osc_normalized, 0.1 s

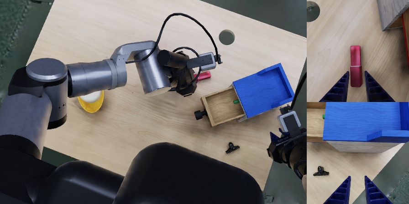R 325 -253 121, 39 35 -85, 69 -72 1, 25. L 411 4 40, 29 -42 -86, -83 -56 0, 29. Camera 118 24 1226, 15 6 -99, 35 -94 0

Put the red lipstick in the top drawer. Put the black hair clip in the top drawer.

[-0.057, 0.062, -0.062, -0.010, 0.015, 0.015, 0.50, 0.000, 0.000, 0.000, 0.000, 0.000, 0.000, 0.42]
